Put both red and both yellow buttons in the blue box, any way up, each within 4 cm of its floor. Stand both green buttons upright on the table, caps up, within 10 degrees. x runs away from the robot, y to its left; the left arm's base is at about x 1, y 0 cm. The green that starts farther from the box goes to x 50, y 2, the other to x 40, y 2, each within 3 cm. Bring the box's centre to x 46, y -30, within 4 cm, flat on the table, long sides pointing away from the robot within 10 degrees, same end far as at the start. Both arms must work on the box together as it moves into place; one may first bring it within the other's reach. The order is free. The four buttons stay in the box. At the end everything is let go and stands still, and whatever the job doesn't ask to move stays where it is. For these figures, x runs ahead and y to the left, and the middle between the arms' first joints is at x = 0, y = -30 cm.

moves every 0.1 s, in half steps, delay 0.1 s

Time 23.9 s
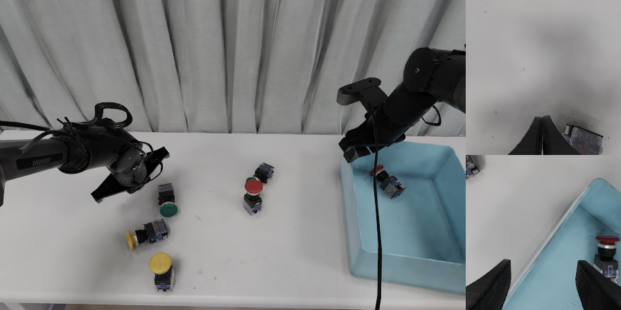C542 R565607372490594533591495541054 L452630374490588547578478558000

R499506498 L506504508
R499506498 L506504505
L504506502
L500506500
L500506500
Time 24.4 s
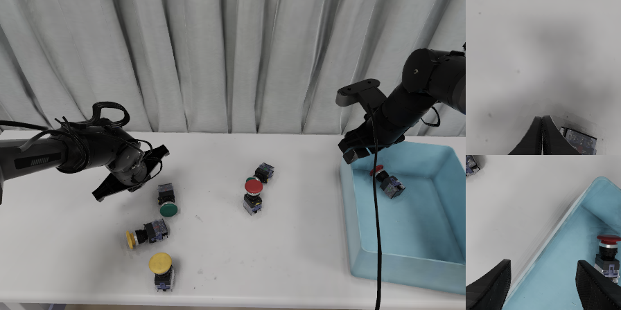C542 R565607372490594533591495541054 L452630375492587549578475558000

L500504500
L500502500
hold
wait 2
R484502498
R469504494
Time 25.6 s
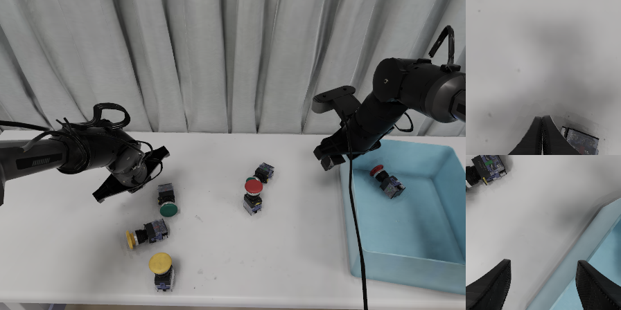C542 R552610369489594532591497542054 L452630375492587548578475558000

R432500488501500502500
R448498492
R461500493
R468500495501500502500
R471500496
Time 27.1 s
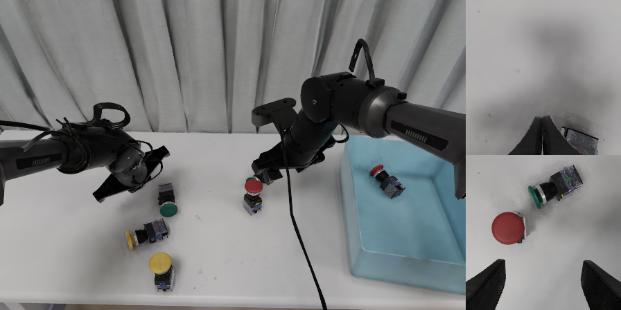C542 R525612363485594530590500544064 L452630375492587548578475558000

R467504505503500501505
R467504505
R478502507
R481502508503498501500
R484504508
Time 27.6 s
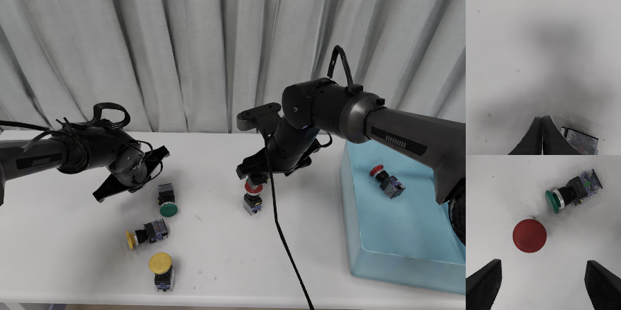C542 R519614362485594530590500544070 L452630375492587548578475558000

R482504510
R487502509
R491502511
R492506513
R491508516
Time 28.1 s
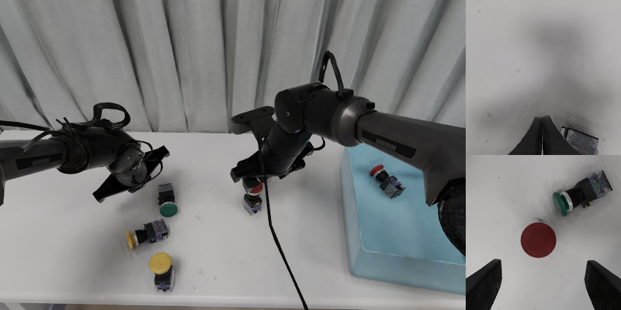C542 R517616362485594530589501545070 L452630375492587548578475558000

R493508514503500501500
R495502513
R498498511
R497494509
R498494508
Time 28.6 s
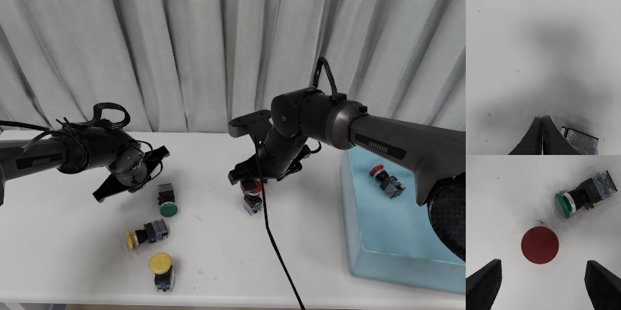C542 R516618363484594530590501544070 L452630375492587548578475558000

R498494508
R498494508
R498494508
R499496506
hold
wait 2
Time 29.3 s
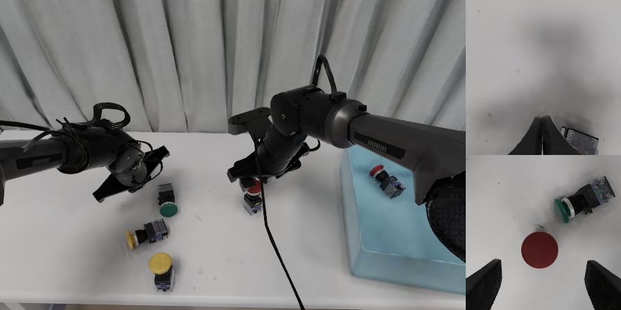C542 R515617364484594531590500545070 L452630375492587548578475558000

hold
R498504501
R495510503
R490518507
R490524510501498502500
R488526511
R490528510
R490528510
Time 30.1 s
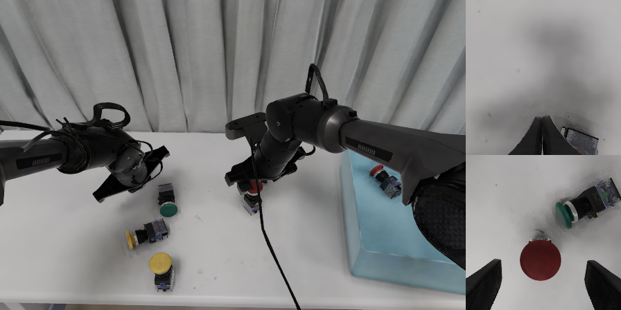C542 R514622366484594531589500545070 L452630375492587548578475558000

R490528510
R491526508
R491526508
R493516507
R495504503
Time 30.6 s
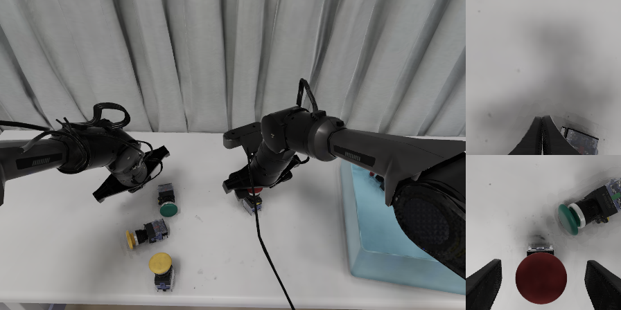C542 R513629368484594531589500545070 L452630375492587548578475558000

R496496501501498502460
R496494501501498502460
R496494501501498502460
R496494501501500502465
R497494499501500502466
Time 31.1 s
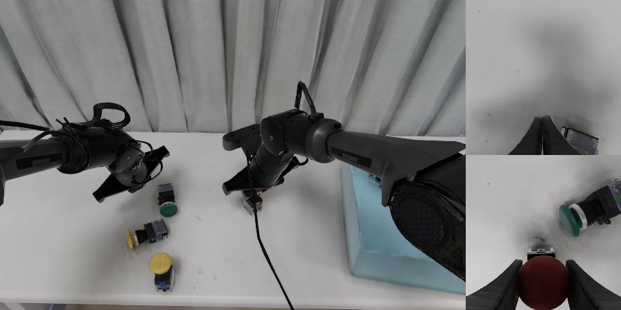C542 R513629368484594531589500545035 L452630375492587548578475558000

R497494499501500502466
R498494501
R499482498
R501468497
R503444493
R505424489
R505440489
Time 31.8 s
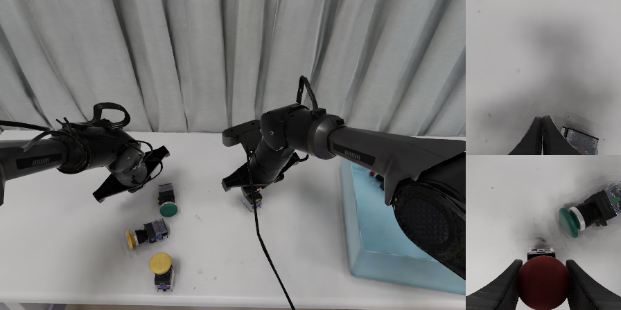C542 R513625368484594531589500545035 L452630375492587548578475558000

R504464492
R504486492
R505494494
R504494495
R504494495
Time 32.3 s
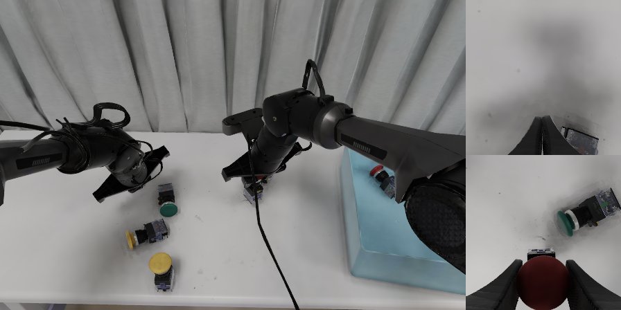C542 R513620367484593532589500545035 L452630375492587548578475558000

R502494496
R502494499
hold
hold
hold
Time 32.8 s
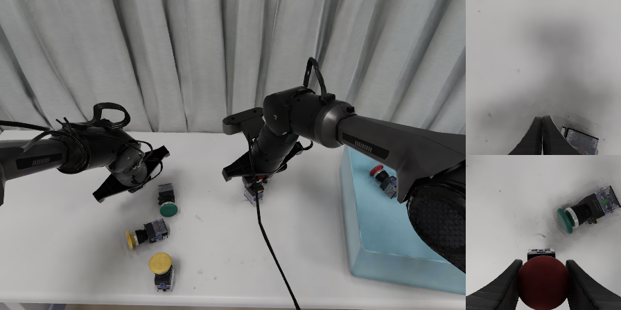C542 R513619367484594531589500545035 L452630375492587548578475558000

hold
R514492503500504500490
R528484503500510500490
R551472507501518502490
R569466509504524502490
R579466507504526502490
R584468506503528501469
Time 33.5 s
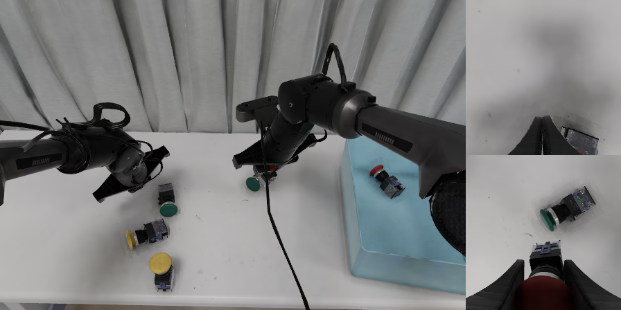C542 R520613368485593535593501538031 L452630375492587548578475558000

R582470507503528501470
R582470507503528501470
R582472507503528501471
R584472506503528501490
R582474507506528501469
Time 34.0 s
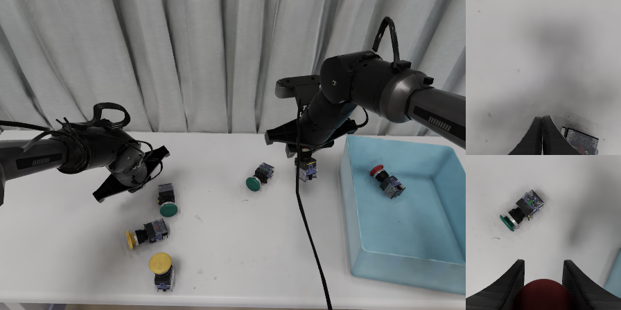C542 R535603370489591541598503520032 L452630375492587548578475558000

R582474507506528501469
R583476509506530501469
R584476510506530501490
R588484508504530499490
R589488510503530501490
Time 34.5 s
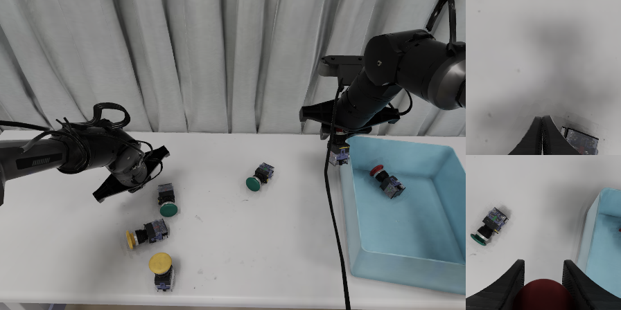C542 R551594372495588547600505500032 L452630375492587548578475558000

R592498510502532499490
R593504512500532500490
R592512515500532500490
R593518516499530498490
R591530516496530498490
